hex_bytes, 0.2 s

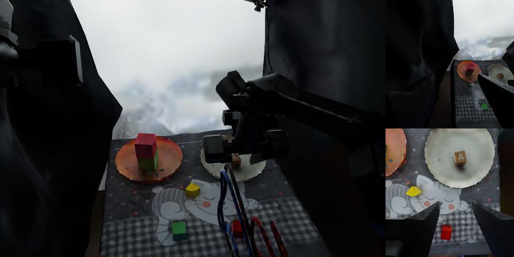R 116 498 514, -2 96 28, 99 -1 12, 50. L -243 199 384, -12 59 80, 99 0 15, 72. Camera 624, 0 61 79, 100 0 0

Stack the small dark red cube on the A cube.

6BA78B8377E081485D6A88008008008008008002A2
